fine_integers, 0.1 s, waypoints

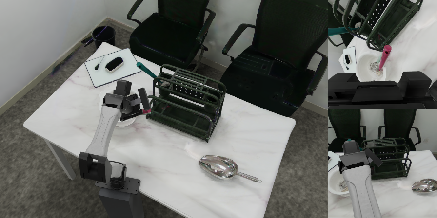R 243 15 216, 51 -12 -85, -78 -48 -40, 40. Camera -473 -314 1302, 58 12 -81, 21 -98 0
24344,1486,21583,-24460,14881,-7739,4018

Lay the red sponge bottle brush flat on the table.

25540,-460,18775,-22394,15470,-9624,4028
